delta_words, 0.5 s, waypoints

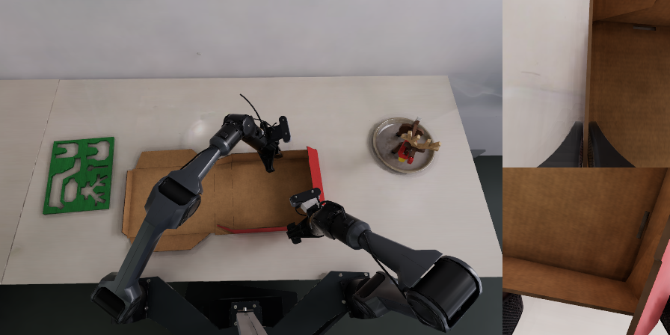R 177 906 179, 3 99 12, 94 -6 32, 100. L 87 919 411, 53 85 0, 9 -6 -99, 3. Camera 956, 0 93 37, 100 0 0

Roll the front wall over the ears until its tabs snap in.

R right 4 down 1 near 1 ccw 1 tipleft 2 L right 5 down 3 near 4 tipnear 2 ccw 2 close 3
